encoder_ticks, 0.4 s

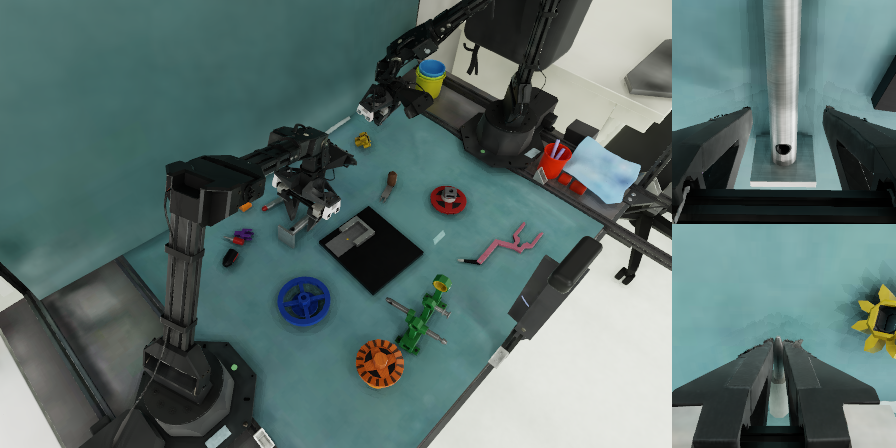R joints -51 3 39 -7 42 -137, 262 -279 38, 14 1 -99, -2 100 0, 4. L joints 21 29 -1 4 76 11, 156 85 35, -3 26 -97, -99 -13 -1, 43. Camera -332 450 824, 43 -42 -80, -69 -72 0
1468,2081,2494,1964,2521,488,4,2284,2383,2033,2089,2914,2179,43

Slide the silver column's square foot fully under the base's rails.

1467,2103,2503,1957,2491,506,0,2287,2396,2049,2090,2896,2177,42
